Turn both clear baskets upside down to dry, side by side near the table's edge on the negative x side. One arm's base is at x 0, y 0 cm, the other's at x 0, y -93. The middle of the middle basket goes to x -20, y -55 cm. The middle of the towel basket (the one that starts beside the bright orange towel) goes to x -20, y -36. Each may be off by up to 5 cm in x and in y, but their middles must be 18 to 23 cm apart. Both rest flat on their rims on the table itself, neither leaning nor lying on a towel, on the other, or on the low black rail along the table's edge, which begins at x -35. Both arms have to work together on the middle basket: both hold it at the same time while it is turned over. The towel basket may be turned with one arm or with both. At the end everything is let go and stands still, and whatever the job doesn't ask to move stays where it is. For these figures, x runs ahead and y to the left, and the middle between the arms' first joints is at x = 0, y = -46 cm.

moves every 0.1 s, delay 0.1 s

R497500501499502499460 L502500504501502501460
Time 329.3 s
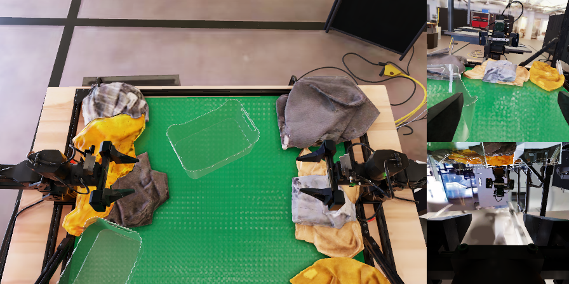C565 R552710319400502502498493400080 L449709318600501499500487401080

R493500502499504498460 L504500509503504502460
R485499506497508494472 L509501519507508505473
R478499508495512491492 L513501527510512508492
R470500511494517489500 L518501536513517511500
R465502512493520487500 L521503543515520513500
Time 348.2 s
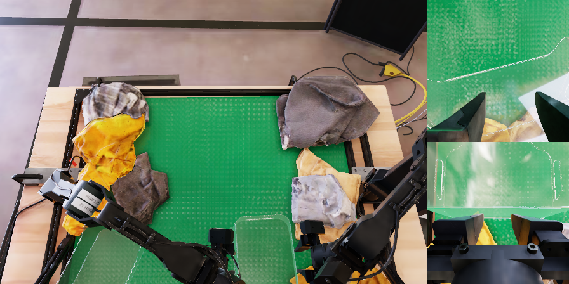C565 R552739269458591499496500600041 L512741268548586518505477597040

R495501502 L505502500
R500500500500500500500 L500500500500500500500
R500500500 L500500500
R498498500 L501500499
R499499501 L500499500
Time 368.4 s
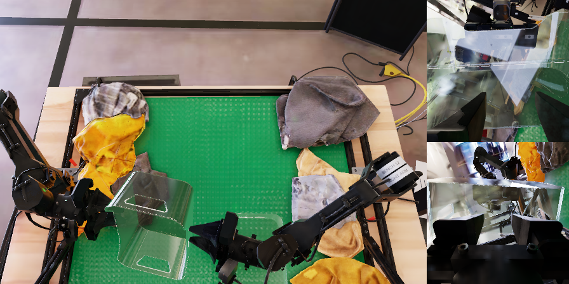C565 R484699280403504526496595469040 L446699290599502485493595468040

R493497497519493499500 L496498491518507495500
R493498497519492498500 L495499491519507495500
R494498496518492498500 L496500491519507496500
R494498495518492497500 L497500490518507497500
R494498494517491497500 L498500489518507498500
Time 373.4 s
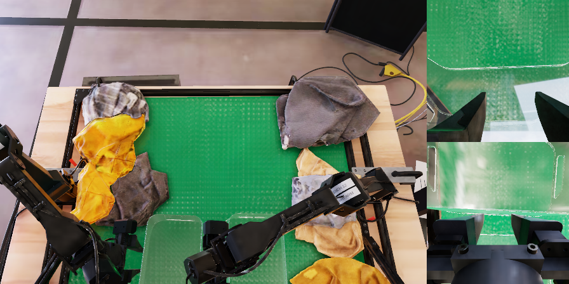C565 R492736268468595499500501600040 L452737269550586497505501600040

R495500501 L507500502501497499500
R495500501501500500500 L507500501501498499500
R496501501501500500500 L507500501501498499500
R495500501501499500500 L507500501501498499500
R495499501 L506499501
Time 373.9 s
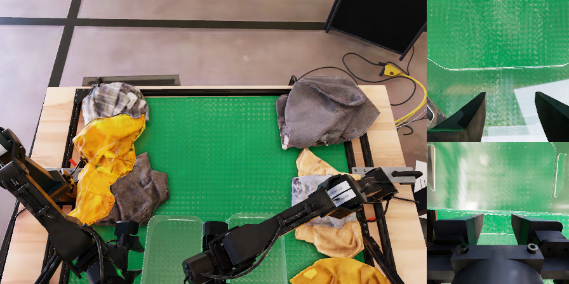C565 R493738268471596501499499600040 L452739269548588499504498600040

R495498501 L506497501
R495497501 L507496501500498498500
R494496500 L507495501500498498500
R495496500 L507495501500498498500
R494494500 L506496501500498497500
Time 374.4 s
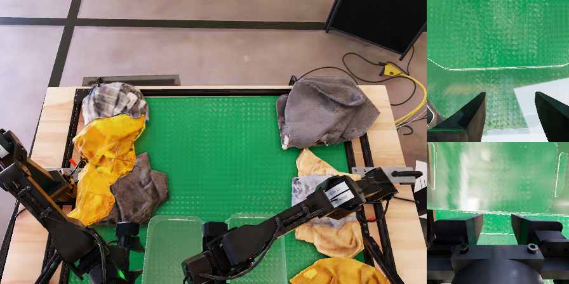C565 R493739268472596501498498600040 L452740269547588500504498600040

R494496501 L506496502500498497500
R494495501500501503500 L506495501
R494496501 L506496501
R494496501 L506495501
R495495500 L506496502
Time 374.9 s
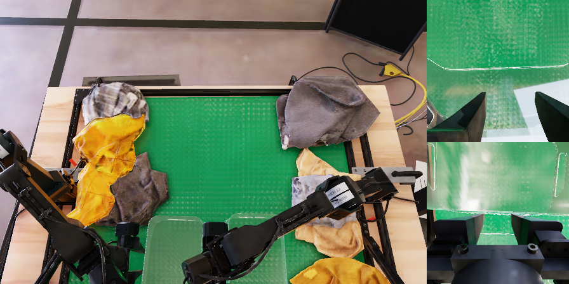C565 R493739268472596501498498600040 L452740269547588501504497600040

R495496501 L506495502
R494496501 L506496502
R494495501 L506496501
R495498501 L507498502
R496499500 L507500502
R496500501 L507500502
R496499500 L507500502
R495499500 L508500502
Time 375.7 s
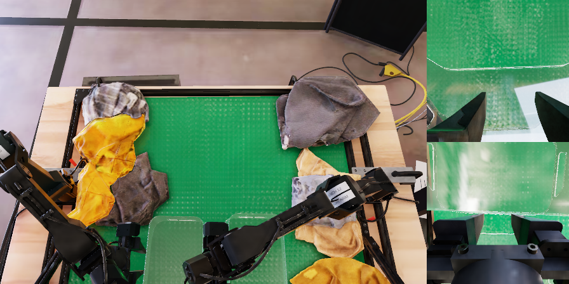C565 R494741269472596502498498600040 L453741269547588501503498600040

R496500500 L507501502
R496500500 L507501502
R500500500500500500500 L500500500500500500500
R500500500 L500500500
R498498500 L501500501
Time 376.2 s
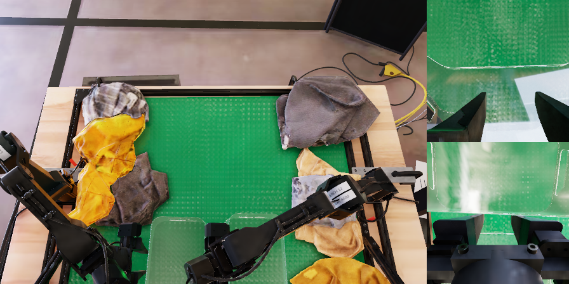C565 R494742269472596502498498600040 L454742269548588500503498600040

R500499500 L501499501
R499497500 L500498501
R499498501 L499498501
R501499500 L499499500
hold
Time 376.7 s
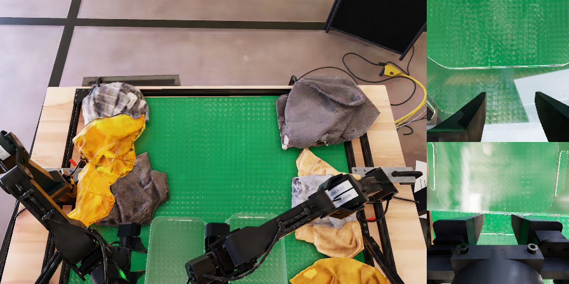C565 R494742269471596501499498600040 L453742269549587501503497600040

R503496500 L497498501
R506492500 L493497501
R509482500 L486489500
R512473501 L481482500
R515464500500500500539 L482472500500499500540
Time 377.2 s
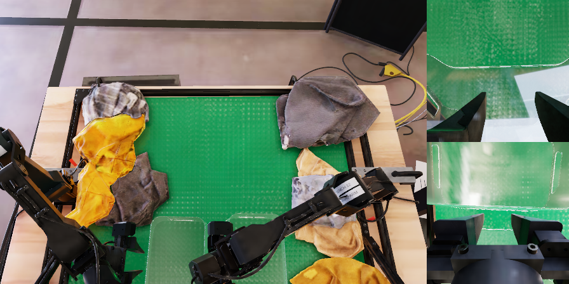C565 R497737269470595501498498600040 L450739269549587501503497600040

R518460500500500500539 L485465500500500500540
R521462500500500500527 L488462500499500500528
R524465500500500500508 L490463500500500500508
R519476500 L494473500
R514485500 L497482500
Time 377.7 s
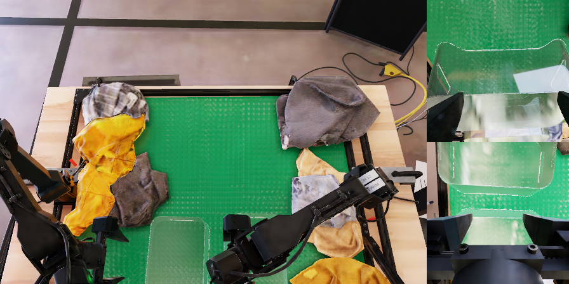C565 R506719269469595501498498600079 L443722269549587501503497600080

R507494500 L499493501
R503499500 L499497500
hold
hold
hold
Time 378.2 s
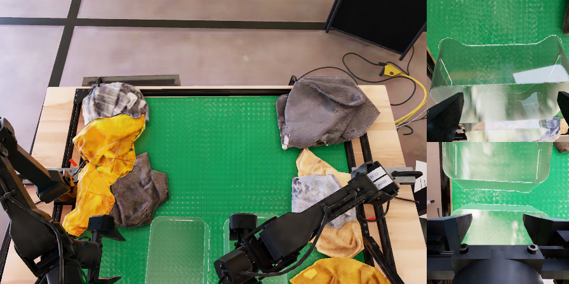C565 R509716269469595501498498600079 L443719269550587501503497600080

hold
hold
hold
hold
hold
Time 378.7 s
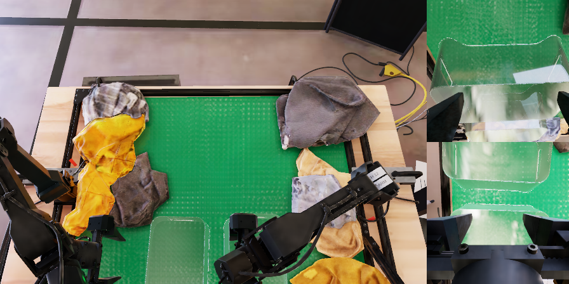C565 R509716269469595501498498600079 L443719269550587501503497600080

hold
hold
hold
hold
hold
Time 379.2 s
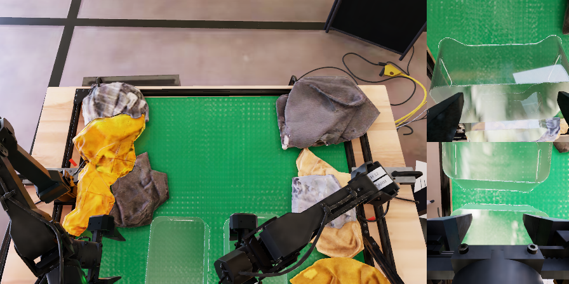C565 R509716269469595501498498600079 L443719269550587501502497600080

done
